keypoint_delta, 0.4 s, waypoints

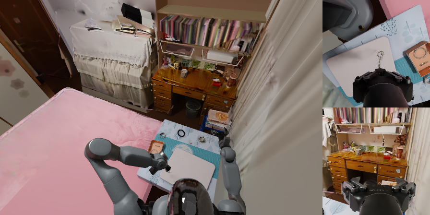R 476 1051 688, 11 24 96, 99 0 -11, 102. L 18 1110 360, 22 96 18, -64 0 77, 2. Camera 1332, -2 75 66, 100 3 0

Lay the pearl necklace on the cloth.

R500500500500499500500500500 L634513461495505482487505487
